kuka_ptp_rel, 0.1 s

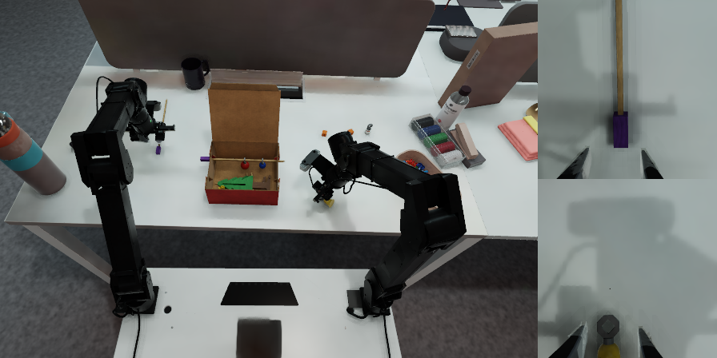R joints 16 93 58 -38 -9 -33, 316 -183 45, 21 24 -95, 76 -65 0, 33. L joints 7 128 112 -61 1 4, 480 353 55, 20 1 -98, 5 -100 0, 31. Camera -182 -1 871, 54 -2 -84, 0 -100 3

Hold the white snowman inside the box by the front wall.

R: PTP_REL {A1 -2.35, A2 0.67, A3 0.56, A4 1.37, A5 -0.61, A6 -0.24}
R: GRIP(33.6)
L: GRIP(30.3)
